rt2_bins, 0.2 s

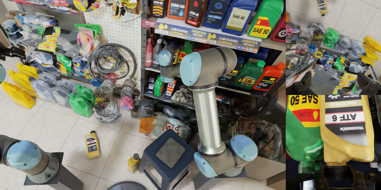R 738 -280 815, 88 -37 -30, 40 91 5, 43. L 372 532 1026, 49 -2 -87, -1 100 -3, 87. Camera -293 -24 1635, 59 -2 -81, -3 -100 0

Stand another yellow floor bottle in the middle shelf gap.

0 128 128 129 128 127 126 64 128 128 128 128 128 128 0
